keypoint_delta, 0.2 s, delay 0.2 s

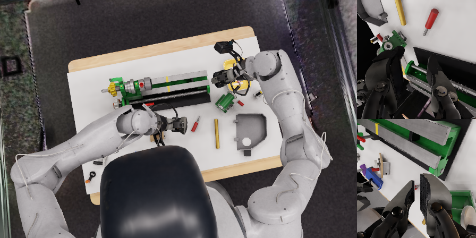R 136 1238 328, -67 74 -4, 69 65 31, 6. L 13 1240 161, 63 78 5, -78 62 9, 25. Camera 1361, 0 99 15, 100 0 0

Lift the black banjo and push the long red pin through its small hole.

R522517514508507493503501490 L550501490449518513451543500
